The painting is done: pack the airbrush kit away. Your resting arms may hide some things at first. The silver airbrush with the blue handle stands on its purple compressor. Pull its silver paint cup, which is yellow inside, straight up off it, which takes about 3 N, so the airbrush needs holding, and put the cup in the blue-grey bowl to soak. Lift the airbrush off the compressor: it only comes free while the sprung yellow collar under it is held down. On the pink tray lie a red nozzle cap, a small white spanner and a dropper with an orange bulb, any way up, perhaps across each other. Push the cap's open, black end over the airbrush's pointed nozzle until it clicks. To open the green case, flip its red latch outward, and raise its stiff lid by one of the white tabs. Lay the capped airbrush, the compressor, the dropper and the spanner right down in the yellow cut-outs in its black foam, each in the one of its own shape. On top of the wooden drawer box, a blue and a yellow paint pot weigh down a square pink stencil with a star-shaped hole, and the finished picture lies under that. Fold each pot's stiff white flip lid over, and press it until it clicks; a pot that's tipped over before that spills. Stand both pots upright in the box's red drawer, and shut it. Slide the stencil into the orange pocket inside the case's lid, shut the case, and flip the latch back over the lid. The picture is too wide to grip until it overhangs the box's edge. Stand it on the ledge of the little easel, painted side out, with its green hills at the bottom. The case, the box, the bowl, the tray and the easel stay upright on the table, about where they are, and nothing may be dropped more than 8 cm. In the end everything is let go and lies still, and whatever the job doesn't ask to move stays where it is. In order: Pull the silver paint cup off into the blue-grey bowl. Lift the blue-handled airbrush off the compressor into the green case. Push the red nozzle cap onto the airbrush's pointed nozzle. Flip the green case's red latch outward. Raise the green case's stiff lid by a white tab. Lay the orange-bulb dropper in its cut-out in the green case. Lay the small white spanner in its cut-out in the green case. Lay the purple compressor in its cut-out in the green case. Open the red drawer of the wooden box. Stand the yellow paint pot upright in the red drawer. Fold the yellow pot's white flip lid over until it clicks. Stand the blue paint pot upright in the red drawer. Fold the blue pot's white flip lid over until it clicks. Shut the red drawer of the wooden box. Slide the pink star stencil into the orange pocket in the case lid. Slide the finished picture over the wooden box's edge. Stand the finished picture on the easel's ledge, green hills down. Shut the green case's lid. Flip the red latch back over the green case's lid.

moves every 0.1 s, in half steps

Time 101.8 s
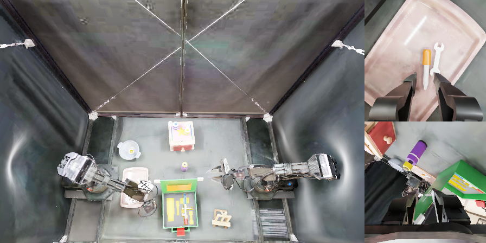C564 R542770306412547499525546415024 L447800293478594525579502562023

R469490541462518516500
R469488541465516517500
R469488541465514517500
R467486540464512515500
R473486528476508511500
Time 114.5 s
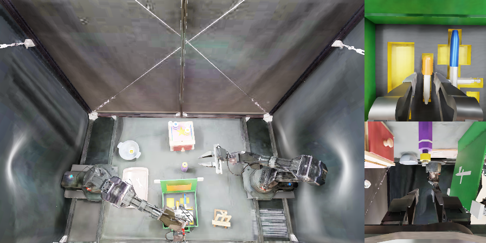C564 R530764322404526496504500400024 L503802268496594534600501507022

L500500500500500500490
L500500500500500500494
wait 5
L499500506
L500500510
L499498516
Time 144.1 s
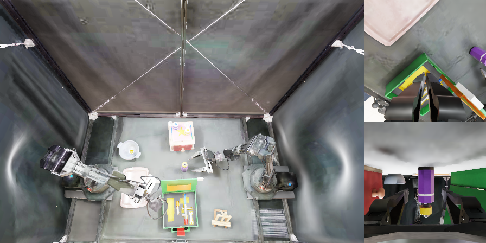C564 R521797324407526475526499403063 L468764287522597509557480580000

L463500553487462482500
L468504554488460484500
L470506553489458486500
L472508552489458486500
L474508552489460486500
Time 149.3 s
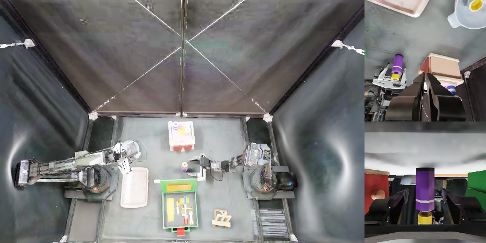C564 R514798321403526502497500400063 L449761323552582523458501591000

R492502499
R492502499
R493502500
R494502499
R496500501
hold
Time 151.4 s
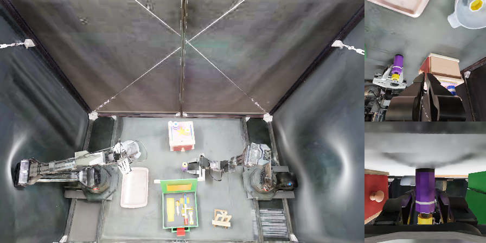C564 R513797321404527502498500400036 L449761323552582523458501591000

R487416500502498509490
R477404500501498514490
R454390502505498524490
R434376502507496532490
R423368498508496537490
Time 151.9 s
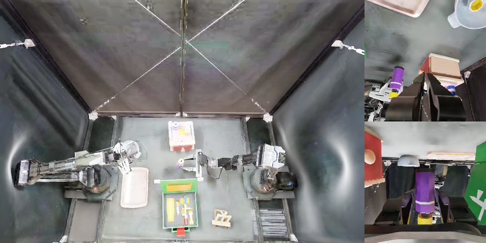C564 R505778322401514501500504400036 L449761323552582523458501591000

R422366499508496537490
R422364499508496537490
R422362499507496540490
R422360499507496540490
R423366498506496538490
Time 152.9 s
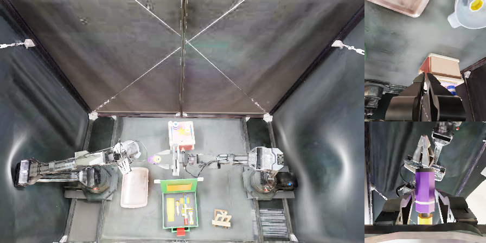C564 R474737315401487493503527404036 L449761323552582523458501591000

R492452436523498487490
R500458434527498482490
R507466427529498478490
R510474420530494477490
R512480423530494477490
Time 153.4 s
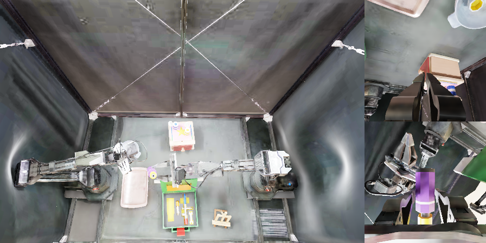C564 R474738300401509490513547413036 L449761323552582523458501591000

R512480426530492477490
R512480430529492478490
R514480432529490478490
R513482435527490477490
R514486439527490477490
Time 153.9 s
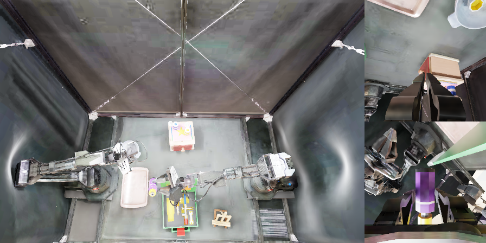C564 R476742286407535489532563429036 L449761323552582523458501591000

R513492445527490477490
R513500450529490475490
R512514456529488473490
R513520460528488471490
R513524465525490471490
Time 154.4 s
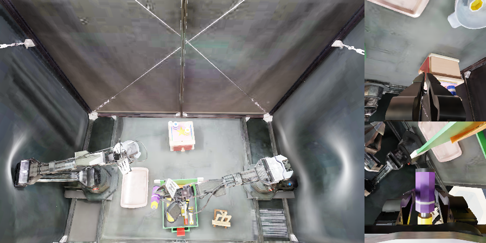C564 R479747277417555492551568448036 L449761323552582523458501591000

R514524469524490472490
R515528474524490469490
R516532478524490469490
R517536482523490467490
R516534485521490469490
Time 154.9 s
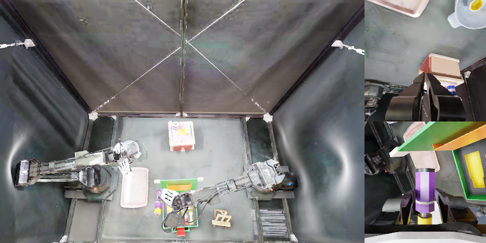C564 R484759273437578501574560469036 L449761323552582523458501591000

R518536487523490467490
R519536485523488467490
R518536487520488467490
R518534487520488467490
R518534487519488465490
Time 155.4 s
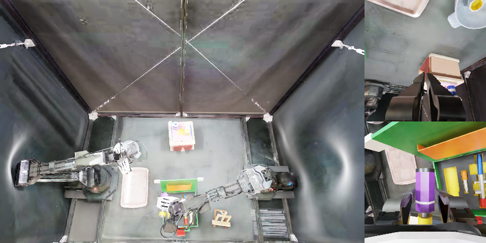C564 R488771272461591512591540486036 L449761323552582523458501591000

R518536487519486465490
R519536485516486465490
R519536485515486464490
R519538485513488465490
R518534487511488469490
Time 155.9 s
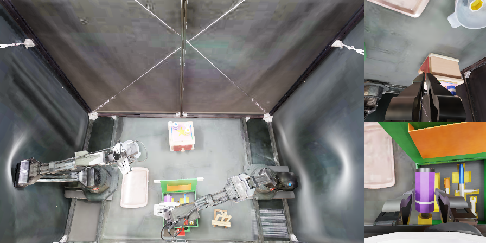C564 R492783270488597522599512500036 L449761323552582523458501591000

R514522489509490478490
R507514490505494486490
R503508490502496493490
R501506492
R502502493
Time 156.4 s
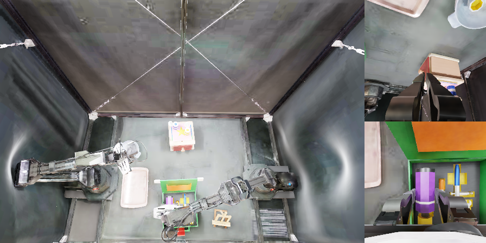C564 R494790270497597526600502503036 L449761323552582523458501591000

R501500494500498500490
R504504495
R505504494500498497490
R504502495
R502496496
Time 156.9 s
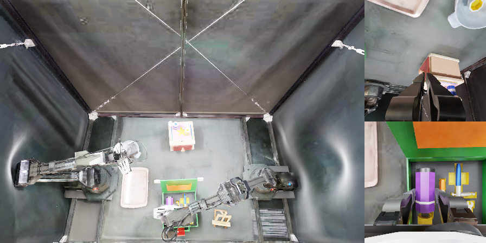C564 R494793269499596526600500504036 L449761323552582523458501591000

R502492496
R502490496
R504490495
R504490495
R504488495
R502488496
R502488496
R500488497
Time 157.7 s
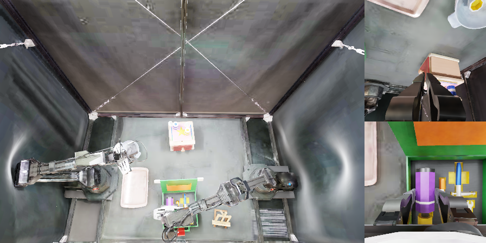C564 R494793269499596526600500505036 L449761323552582523458501591000

R500488500
R500488500
R500490500
R500494500
hold
hold
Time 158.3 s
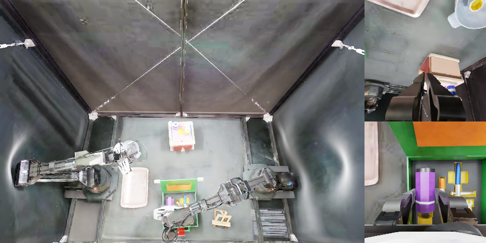C564 R494792269498597526600501505036 L449761323552582523458501591000

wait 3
R503518500
R503534500
R503534498499500498490
R502530499
R501530502
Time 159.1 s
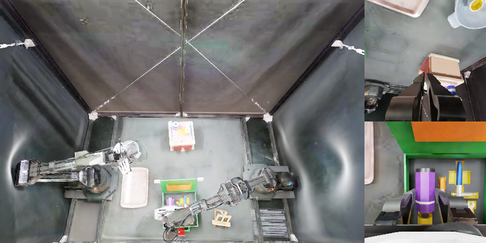C564 R495796268498597525600500506036 L449761323552582523458501591000

R500532500
R500532500
R501532502
R503536500
R502536503
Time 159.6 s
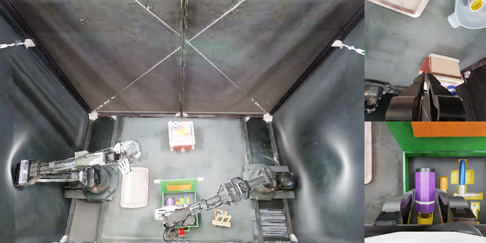C564 R495799268497597525600501506036 L449761323552582523458501591000

R502538503
R502536503
R502532503
R504528505
R504530505
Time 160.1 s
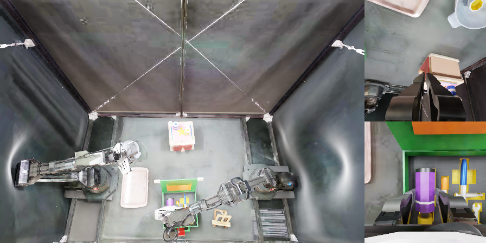C564 R494800268497597525600502506036 L449761323552582523458501591000

R504528502
R504522505
R501510502
R501506502
R500502503
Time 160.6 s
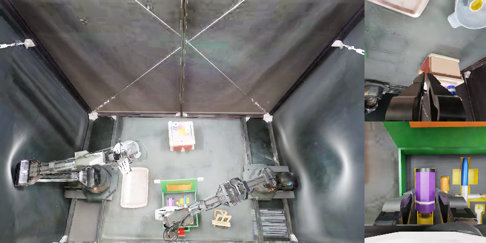C564 R495803268499597526600500505036 L449761323552582523458501591000

hold
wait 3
R498500501500500500514 L515508506496492505540
R498500501500500500506 L531514511490482510540
R500478497498500501505 L552518516486472515536
R500454493 L563522520485466516516
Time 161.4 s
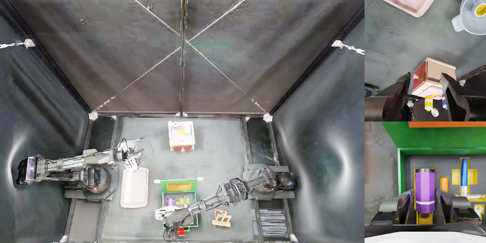C564 R495803269499597526600499505042 L454764325545586524448504585041

R501426494 L563520520487468512505
R499404498 L557516519490470510500
R500398497496498505500 L548512517493474508500
R506396505496498508500 L545512516495474504500
R512396513496500511500 L546510515496476501500
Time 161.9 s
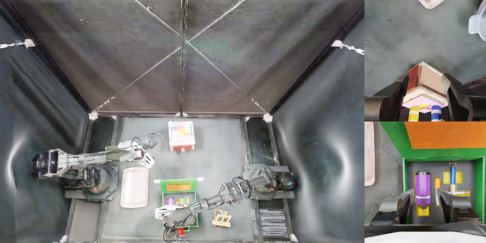C564 R497788269500597526600500503042 L467770329530592525427506568045

R519394521496500511500 L546510515497476502500
R518424517498500507500 L534502512497484500500
R518430524498502507500 L534502512499482498500
R523426527496504508500 L541504514499478498500
R527412532496504511500 L548508517497474500500
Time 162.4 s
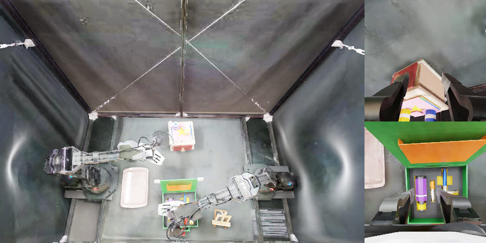C564 R500773273494597524600505502042 L476774332524593527416507553045

R521430527497504510500 L534502512499482498500
R522434529496510511500 L534502512500482497500
R526432531495516514500 L542504516499476496500
R529422535495520516500 L546506515499474496500
R529428538493528518500 L557508519500468493500
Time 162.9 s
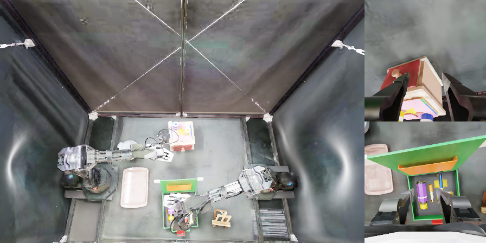C564 R506759279488597522599514491042 L485778335520594529407509535045

R529434541492536519500 L567512522500462493500
R519456528495524514500 L548502517501476494500
R518466527494524512500 L549502515501476492500
R519470525494532515500 L560504520502468489500
R520468533492540516500 L571510524502462486500
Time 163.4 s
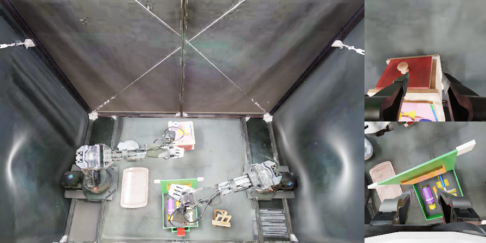C564 R510751284483596521591523467042 L498783339516593532401514509045

R519470531492540516500 L574514524504460485500
R513482523496526511500 L548500517503474488500
R511484522494526512500 L538510517503484490500
R514482522492532513500 L538520524503486490500
R510484520494524509500 L527512519502490493500
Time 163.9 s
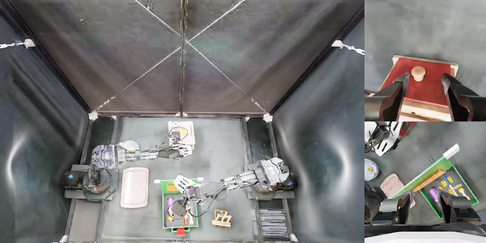C564 R513747288479596520578529444042 L508791342515592536402520490045

R510484523494526509500 L514492512504496495500
R514484525492534513500 L504478512504498495500
R517480529492540516500 L503476510
R517478532492540516500 L503476510
R515484534492538513500 L502476509
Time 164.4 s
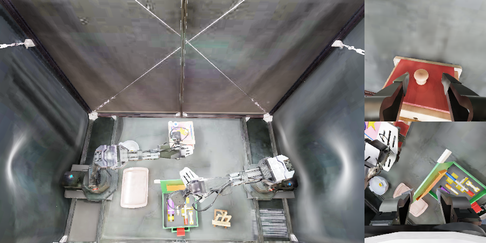C564 R516744293476595521557531424042 L509793343515592536403520489045

R515486529491534512500 L500476507
R513490528493528510500 L499480506
R511492522496522508500 L499482506
R509496518496518505500 L500490503
R509496518496518505500 L498494501
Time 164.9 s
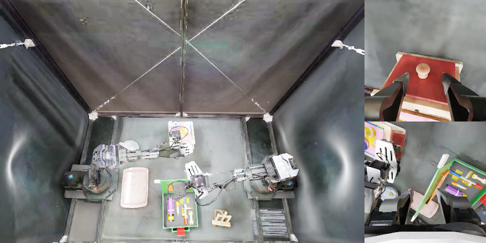C564 R518742297474594521540530413042 L509790344516591537403522489045

R510496520496518505500 L500498500
R510496520496516505500
R506498515498512504500
R503498510500508503500
R501502504
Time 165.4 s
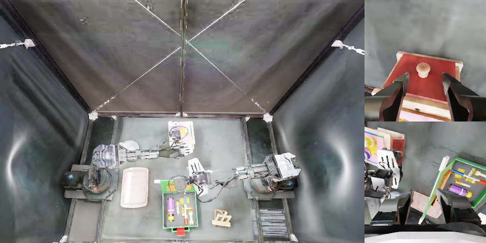C564 R519741300474594522531530410042 L509790344517591537403522489045

R501500504
R501500504
R501500504
hold
hold
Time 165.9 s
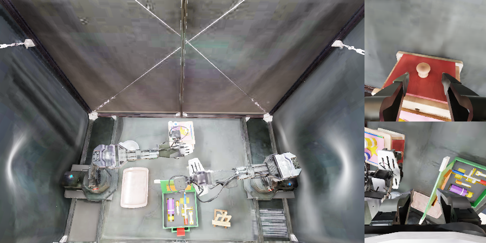C564 R520742300474594522530530409042 L509790344517591537403522489045

hold
hold
R508500517498514504500
R517496532494530509500
R522496546493540510500
R526500551492542509500
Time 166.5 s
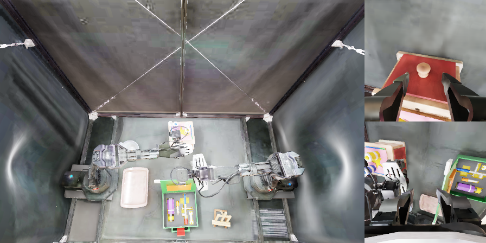C564 R522741306473593524511528405042 L509790344517591537403522489045

R529504551493542508500
R530506553493542508500
R531510557493542508500
R530512560494542505500
R532512561495542506500
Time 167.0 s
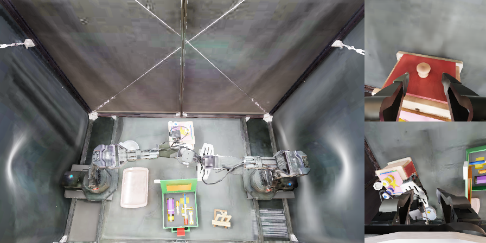C564 R529742318476593527477522405042 L509790344517591537403522489045

R532512559495542506500
R531514557495542506500
R529516558496542505500
R529514558496542505500
R529514558496542505500
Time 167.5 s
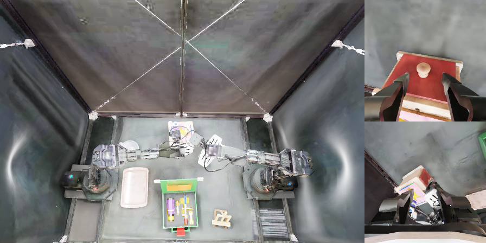C564 R536744331480593531445516418042 L509790344517591537403522489045

R529514558496544505500
R529514558498544507500
R531516557496542505500
R529516558496542505500
R528514557498542507500
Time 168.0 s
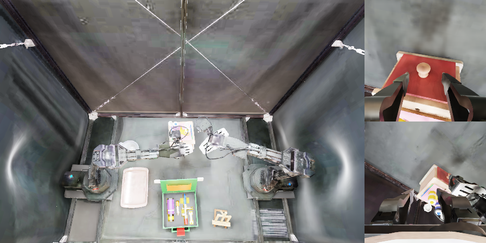C564 R543747344486593534419509442042 L509790344517591537403522489045

R530516555498542507500
R528514557498542507500
R528514554499540506500
R518512537500526503500
R516512531498522501500
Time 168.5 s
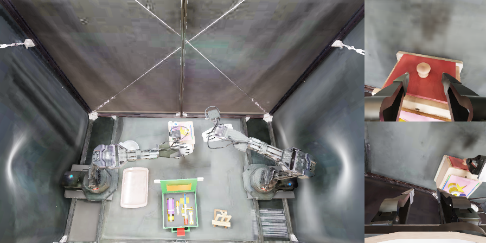C564 R548748354490593536406503467042 L509790344517591537403522489045

R515512529498522501500
R513514530498522501500
R511514527498518501500
R505514516499510498500
R502516513499508498500
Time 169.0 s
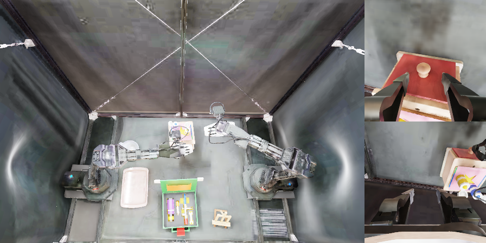C564 R551748359492592537402499481042 L509790344517591537403522489045

R504516515499508498500
R506516518498510497500
R506516518498510497500
R505514516499510498500
R501514512498506497500
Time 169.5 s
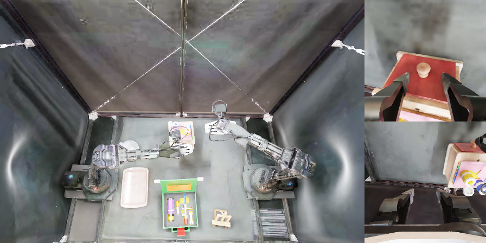C564 R553749362493592538401497488042 L509790344517591537403522489045

R500512507
R496512505
R497512502
R497510502
R497512502
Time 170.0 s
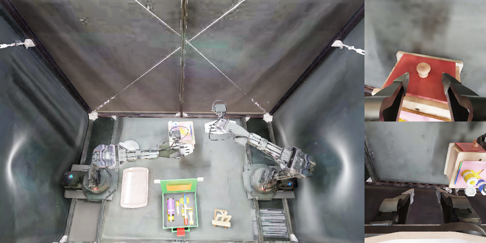C564 R553750362494593537401498489042 L509790344517591537403522489045

R497506502
R498504501
hold
hold
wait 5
L504510505
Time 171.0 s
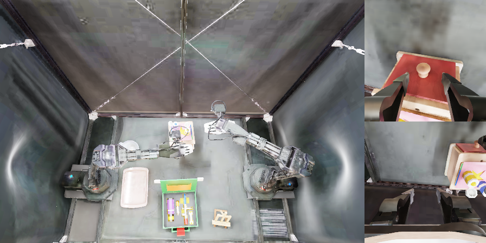C564 R553751362495593536401499489042 L509790344517591537403522489045

L504520509
L503526510
L502520509
L500516510
L499516508
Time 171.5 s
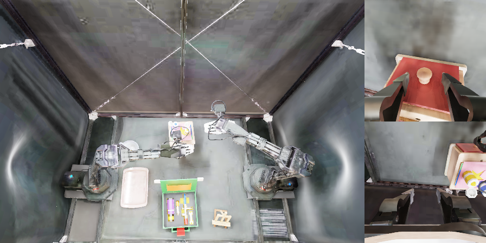C564 R553751362495593537401499489042 L511794345517591537403522490045

L500518510
L500518510
L499518508
L499514506
L496510505
